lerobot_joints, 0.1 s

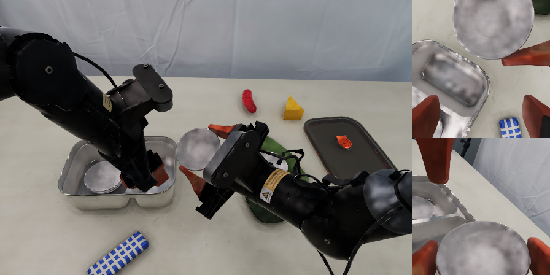R joints 42 103 -27 -6 -60 -21, 303 -3 146, 68 70 -21, 71 -56 42, 78. L joints -36 85 -58 -10 43 30, 274 79 158, 29 -32 -90, -84 -54 -8, 74. Camera -7 -6 485, 71 -1 -70, 1 -100 2
{"right_j1.pos": 41.6, "right_j2.pos": 103.1, "right_j3.pos": -27.2, "right_j4.pos": -6.1, "right_j5.pos": -59.5, "right_j6.pos": -21.3, "right_grip.pos": 78, "left_j1.pos": -35.6, "left_j2.pos": 85.3, "left_j3.pos": -57.7, "left_j4.pos": -10.3, "left_j5.pos": 43.1, "left_j6.pos": 30.3, "left_grip.pos": 75}

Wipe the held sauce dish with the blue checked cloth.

{"right_j1.pos": 39.8, "right_j2.pos": 103.3, "right_j3.pos": -27.9, "right_j4.pos": -9.3, "right_j5.pos": -59.8, "right_j6.pos": -34.6, "right_grip.pos": 66, "left_j1.pos": -37.6, "left_j2.pos": 78.1, "left_j3.pos": -43.7, "left_j4.pos": -6.9, "left_j5.pos": 42.9, "left_j6.pos": 19.8, "left_grip.pos": 57}
